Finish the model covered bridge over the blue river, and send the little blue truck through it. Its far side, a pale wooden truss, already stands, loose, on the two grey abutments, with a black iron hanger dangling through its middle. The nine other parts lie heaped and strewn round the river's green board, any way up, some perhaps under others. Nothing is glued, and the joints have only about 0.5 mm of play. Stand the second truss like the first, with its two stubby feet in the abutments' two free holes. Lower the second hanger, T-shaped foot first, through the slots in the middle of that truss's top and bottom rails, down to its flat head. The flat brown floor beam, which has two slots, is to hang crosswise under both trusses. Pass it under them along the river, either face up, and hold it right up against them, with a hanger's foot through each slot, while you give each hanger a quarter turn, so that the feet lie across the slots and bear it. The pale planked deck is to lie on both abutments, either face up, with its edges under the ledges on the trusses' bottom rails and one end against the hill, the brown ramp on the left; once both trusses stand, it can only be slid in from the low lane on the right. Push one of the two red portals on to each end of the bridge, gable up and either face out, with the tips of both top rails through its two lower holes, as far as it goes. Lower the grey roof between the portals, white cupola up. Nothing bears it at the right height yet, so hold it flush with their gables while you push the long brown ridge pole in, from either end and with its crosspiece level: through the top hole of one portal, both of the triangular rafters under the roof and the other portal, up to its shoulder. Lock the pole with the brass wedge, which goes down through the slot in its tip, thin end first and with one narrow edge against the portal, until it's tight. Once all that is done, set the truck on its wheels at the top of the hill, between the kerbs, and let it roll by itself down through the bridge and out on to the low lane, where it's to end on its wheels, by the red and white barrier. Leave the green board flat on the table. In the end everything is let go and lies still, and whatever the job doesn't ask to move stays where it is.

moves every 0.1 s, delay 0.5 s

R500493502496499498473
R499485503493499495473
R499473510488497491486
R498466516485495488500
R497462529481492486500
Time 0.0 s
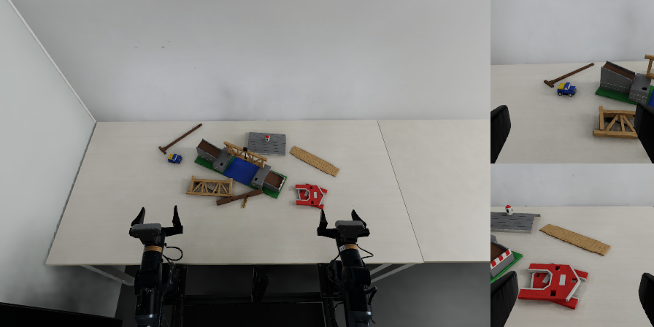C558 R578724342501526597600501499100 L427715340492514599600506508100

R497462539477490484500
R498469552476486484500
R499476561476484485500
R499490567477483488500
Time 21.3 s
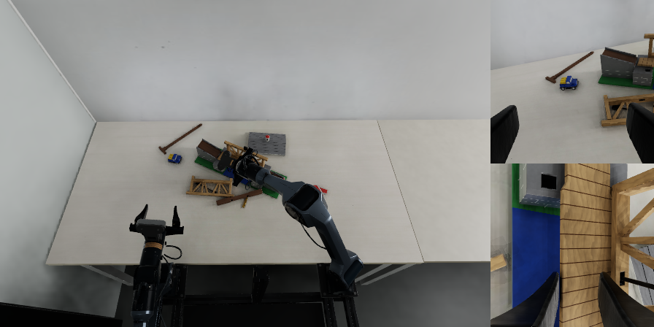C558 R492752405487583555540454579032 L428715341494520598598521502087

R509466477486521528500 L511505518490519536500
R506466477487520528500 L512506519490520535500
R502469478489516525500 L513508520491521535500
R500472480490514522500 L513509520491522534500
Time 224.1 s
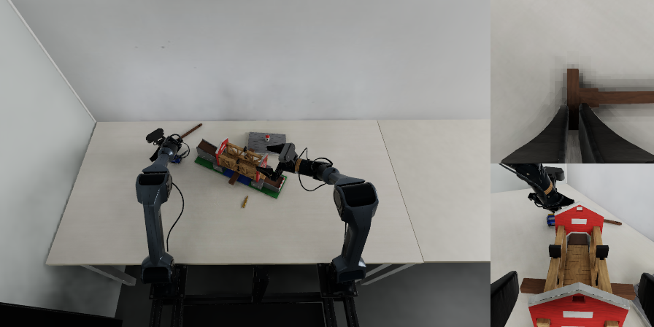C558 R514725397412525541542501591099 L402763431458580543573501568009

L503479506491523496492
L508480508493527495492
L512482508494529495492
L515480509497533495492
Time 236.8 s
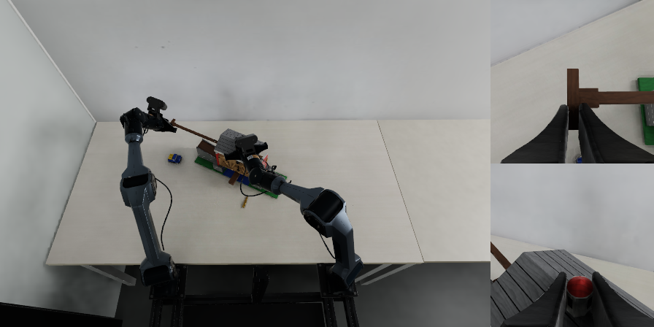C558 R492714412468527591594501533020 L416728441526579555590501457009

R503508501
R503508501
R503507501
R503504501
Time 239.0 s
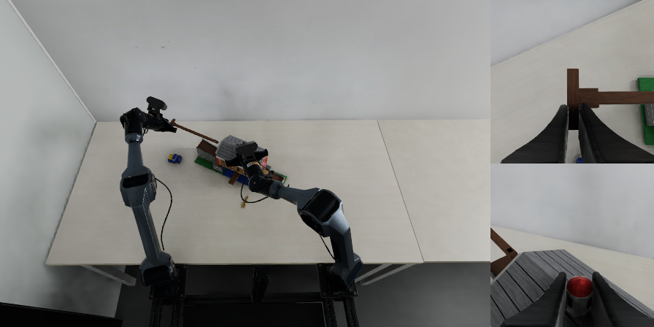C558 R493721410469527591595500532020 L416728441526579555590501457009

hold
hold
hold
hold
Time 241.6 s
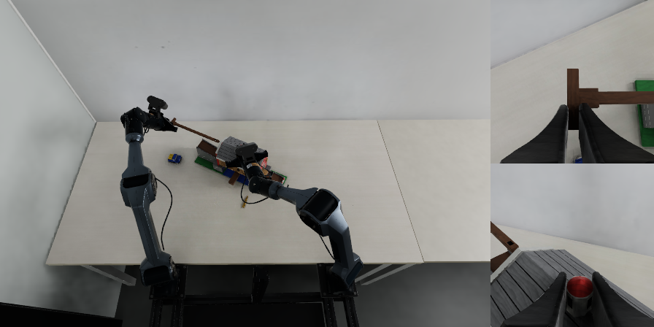C558 R493723410469527591595500532020 L417727441526579556590501457009

L506499498
L505499498
L506500498
L507500497
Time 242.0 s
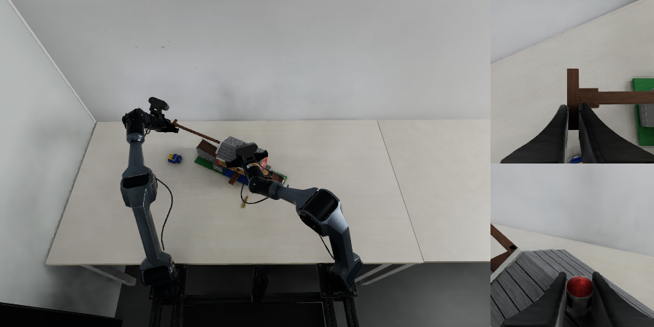C558 R493723410469527591595500532020 L418728440526580555590500457009

L509500497
L510500496
L511500496
L509500496
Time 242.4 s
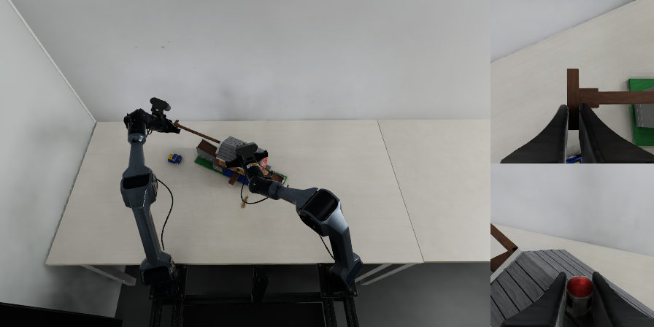C558 R493723410469527591595500532020 L420728440526580555590500457009

L508500497
L508500497
L509500496
L509500496
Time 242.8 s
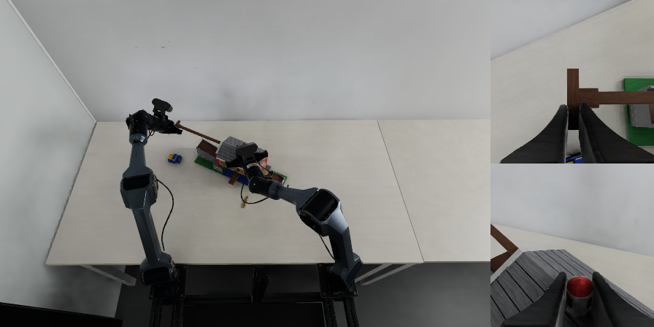C558 R493723410469527591595500532020 L422728438526580555590501457009

L509500496
L511501495
L513501495
L515502495
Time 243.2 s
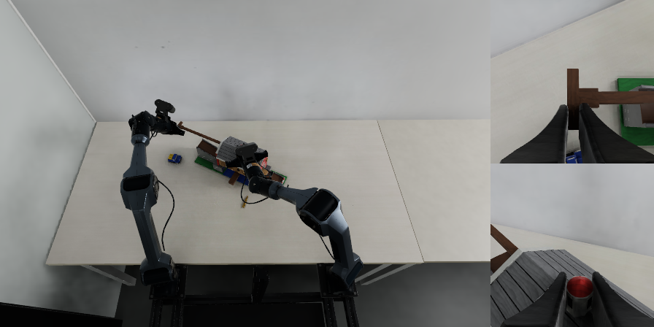C558 R493723410469527591595500532020 L425728437526580555590501457009

L516503494
L513502495
L508501496
L508501496500500499500
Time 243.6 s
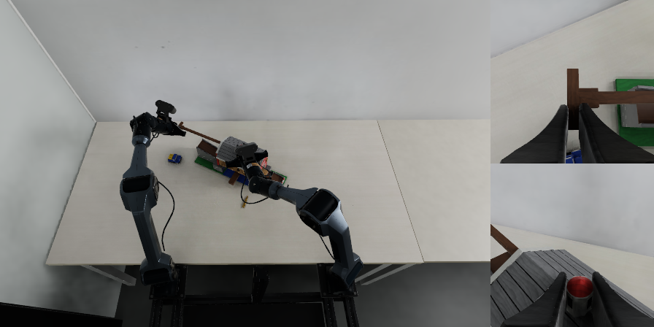C558 R493723411470527591595500532020 L426727436525579556591502458009

L508501496
L509501496
L510501495
L510501495
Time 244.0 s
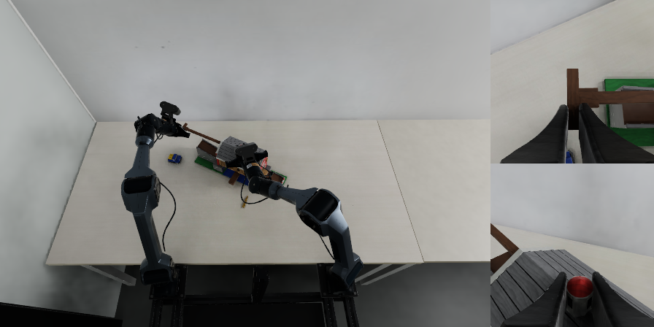C558 R493723410469527591595500532020 L430727435526579555590501456009

L510501496
L509501496
L509501496
L508501496
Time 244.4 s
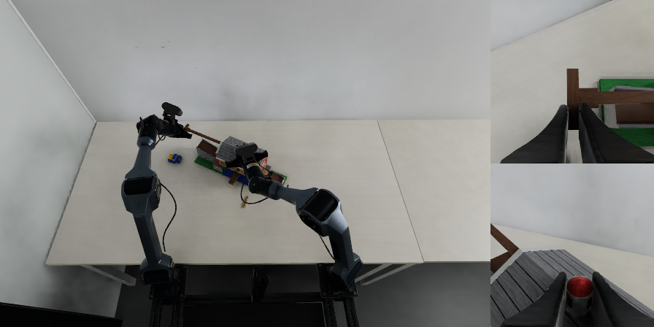C558 R493723410469527591595500532020 L432727433526579556590501456009

L508501496
L508501496
L508500496
L508501496
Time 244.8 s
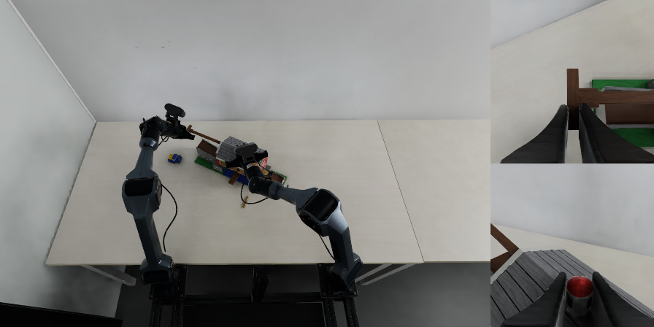C558 R493723410469527591595500532020 L435727432526579556590501456009

L507501496
L507501496
L507501496
L508501496
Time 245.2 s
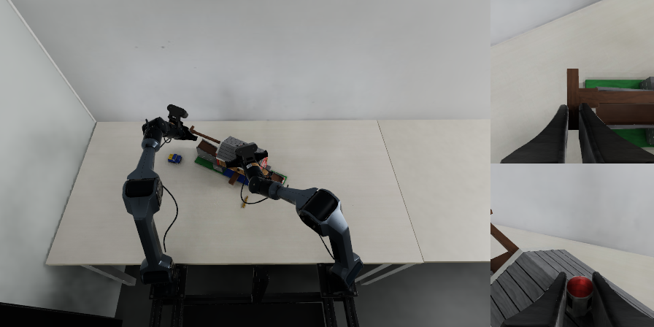C558 R493723410469527591595500532020 L438727431527579555590500456009

L508501496
L508501496
L508501496
L507501496
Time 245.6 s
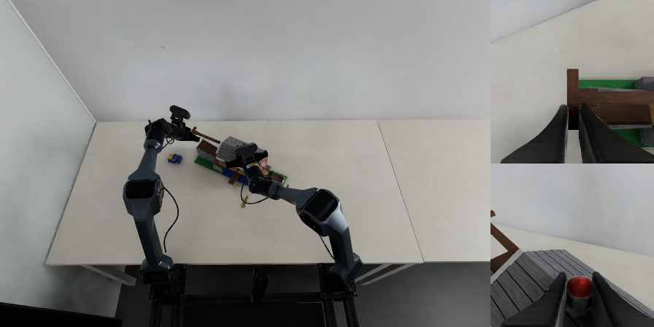C558 R493723410469527591595500532020 L441727430527579556590500456009

L507501496
L507501496
L508501496
L509501495
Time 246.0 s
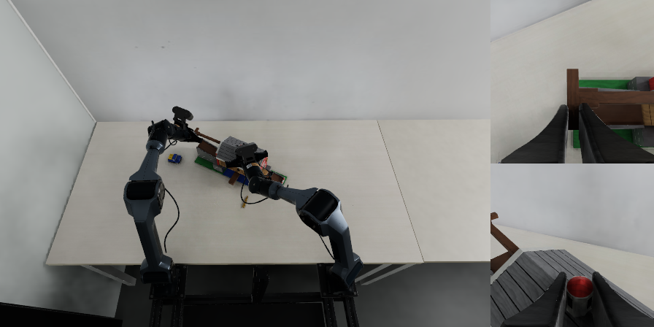C558 R493723410469527591595500532020 L443727428526579556590501456009

L509501495
L509501495
L507501496
L507501496
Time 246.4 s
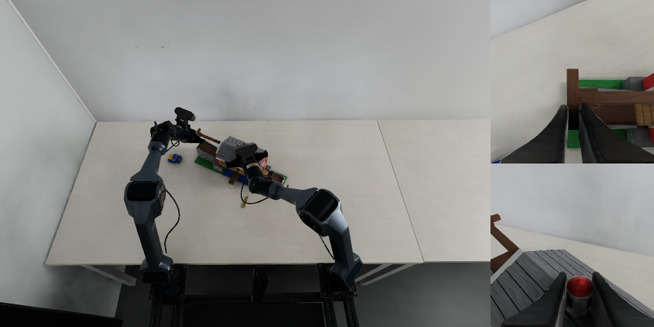C558 R493723410469527591595500532020 L445727427526579556590501456009

L507501496
L509502496
L509502496
L509502495
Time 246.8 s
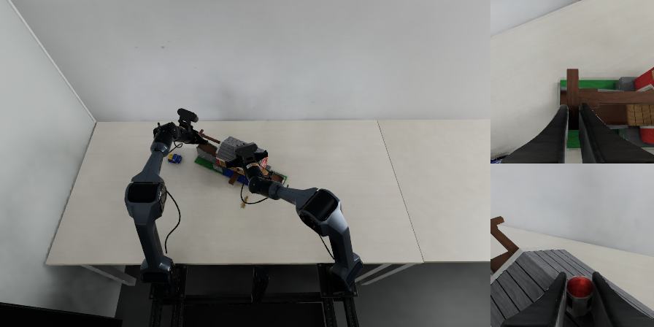C558 R493723410469527591595500532020 L448727426526579556590501456009

L509501495
L509501495
L507502496
L506502497
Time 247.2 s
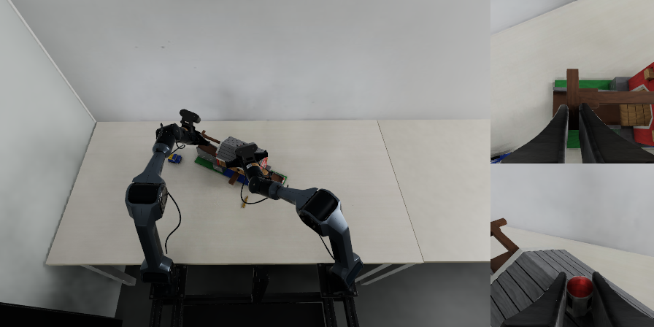C558 R493723410469527591595500532020 L450727425526579556590501456009

L505501497
L505501497
L506501497
L506501497
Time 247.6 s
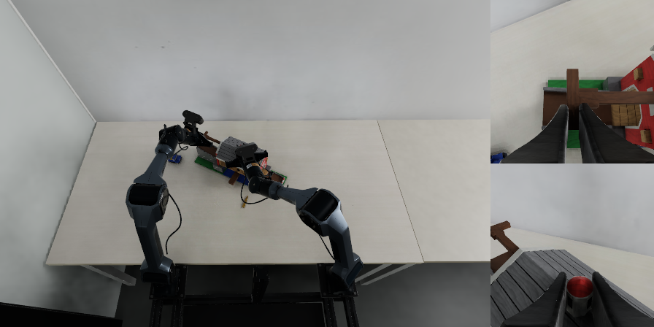C558 R493723410469527591595500532020 L453727423526579556590501456009

L506502497
L505502498
L505502498
L505502498
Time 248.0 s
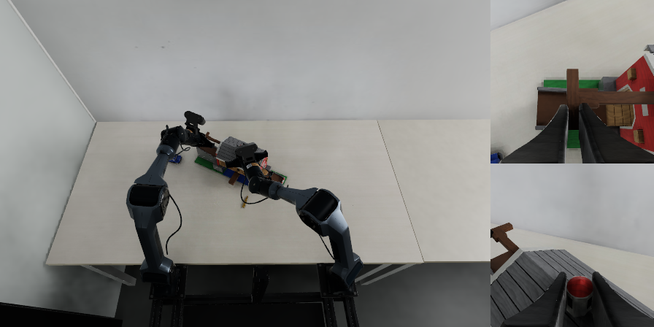C558 R493723410469527591595500532020 L455727423526579556590501457009

L506502498
L505502498
L505502498
L505501498
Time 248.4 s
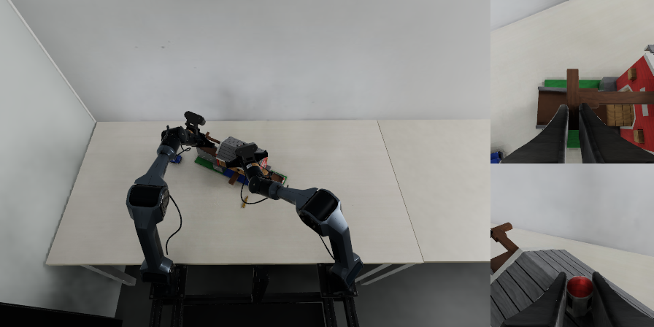C558 R493723410469527591595500532020 L455727422525579556590502457009

L504501498
L504501498
L502501499498501499500
L500502500
L499501500
L498501502
L498501502
L498501502
L498501501
L498501501
L498501501
L498501501
L498501500
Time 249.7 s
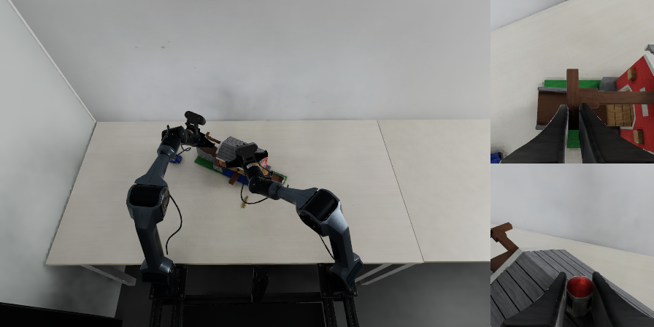C558 R493723410469527591595500532020 L455727423525579556590502457009

L498501500
L498501500
L498501500
hold
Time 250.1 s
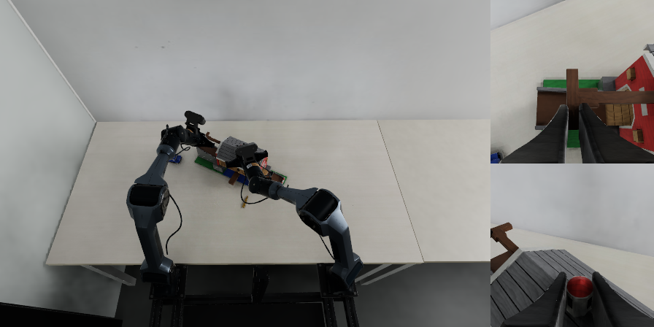C558 R493723410469527591595500532020 L455727423526579555590501456009

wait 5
L499502501500500499500
L499503502499501498500
L499503501
L499502501
L501501501
L503500500
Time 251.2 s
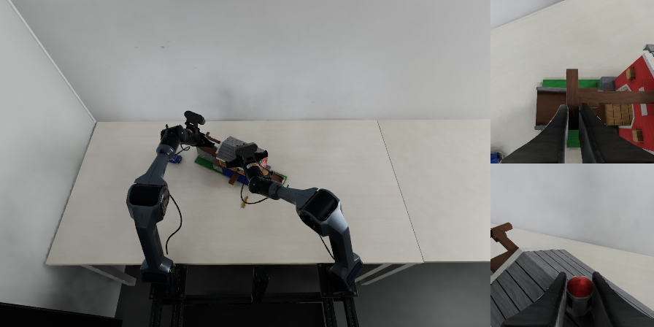C558 R493723410469527591595500532020 L455727423527579555590500456009

L504500499
L506500499
L507501498
L507501498
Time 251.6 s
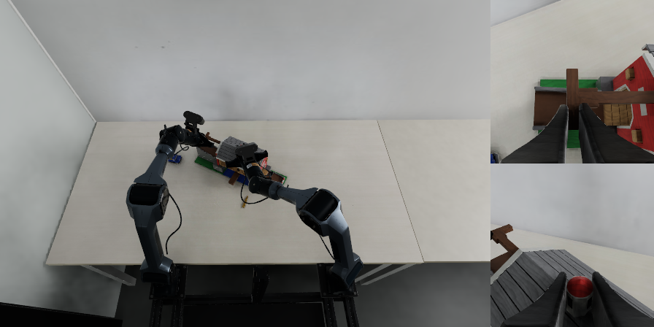C558 R493723410469527591595501532020 L455728423529579554590498456009

L507500498
L506500498
L505500498
L505500498
L505500498
L505500498
L505500498
